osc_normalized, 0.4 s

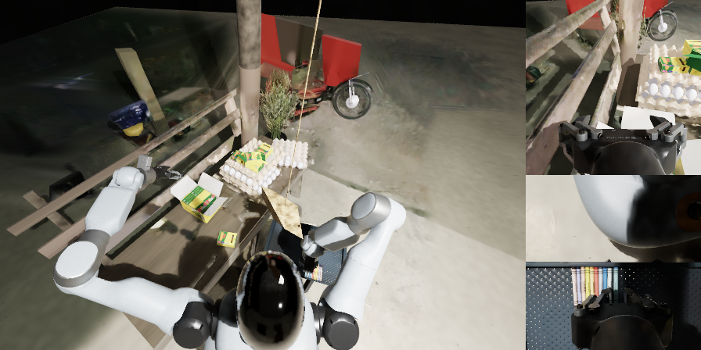R 295 -228 -44, 3 -9 -100, 27 96 -8, 24. L 660 459 300, 75 -30 -60, -37 -93 0, 102. Camera -114 23 1113, 68 -1 -73, 1 -100 2

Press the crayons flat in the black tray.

[-0.044, -0.157, 0.013, -0.011, 0.001, -0.004, -0.86, 0.000, 0.000, 0.000, 0.000, 0.000, 0.000, -1.00]
